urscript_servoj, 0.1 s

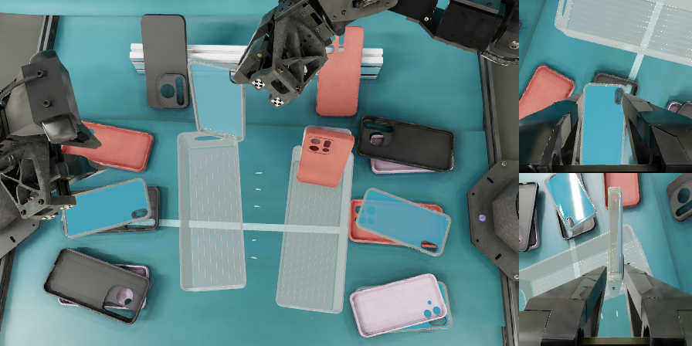R joints -23 -1 5 30 48 -17, 125 9 277, -8 71 -69, 93 -20 -31, 11. L joints -7 -34 32 15 67 -30, 14 192 255, 18 -46 -87, -94 -34 -1, 28. Camera -158 -31 790, 28 3 -96, 4 -100 -2
servoj([-0.4035, -0.0118, 0.0812, 0.5236, 0.8357, -0.3004]) # right
rq_move(216) # right
servoj([-0.1211, -0.6002, 0.5529, 0.2561, 1.1689, -0.5191]) # left
rq_move(151) # left

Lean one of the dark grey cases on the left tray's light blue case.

servoj([-0.3639, 0.0093, 0.0989, 0.5255, 0.7947, -0.4129]) # right
rq_move(255) # right
servoj([-0.2389, -0.5938, 0.6014, 0.2398, 1.2016, -0.5173]) # left
rq_move(147) # left
